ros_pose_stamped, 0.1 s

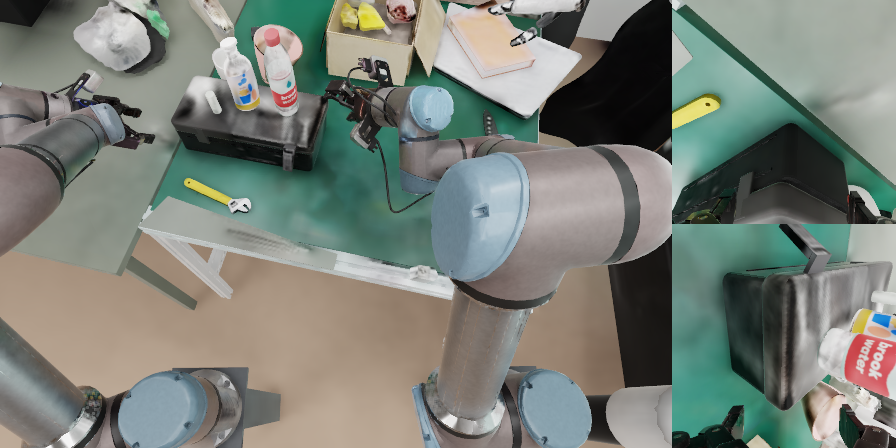R 650 25 170, 57 55 -61, 17 65 74, 78. L 626 492 135, 37 -60 -71, 85 52 -1, 87. Camera 8 17 911, 41 2 -91, 0 -100 -2
right_pose: {position: {x: 0.6503, y: 0.0253, z: 0.1700}, orientation: {x: 0.199, y: 0.875, z: 0.370, w: 0.243}}
right_gripper: {position: 0.0777}
left_pose: {position: {x: 0.6261, y: 0.4916, z: 0.1353}, orientation: {x: 0.450, y: 0.807, z: -0.189, w: 0.332}}
left_gripper: {position: 0.0871}

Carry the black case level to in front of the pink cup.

right_pose: {position: {x: 0.6505, y: 0.0232, z: 0.1687}, orientation: {x: 0.200, y: 0.875, z: 0.368, w: 0.243}}
right_gripper: {position: 0.0779}
left_pose: {position: {x: 0.6261, y: 0.4920, z: 0.1373}, orientation: {x: 0.450, y: 0.807, z: -0.188, w: 0.333}}
left_gripper: {position: 0.0874}
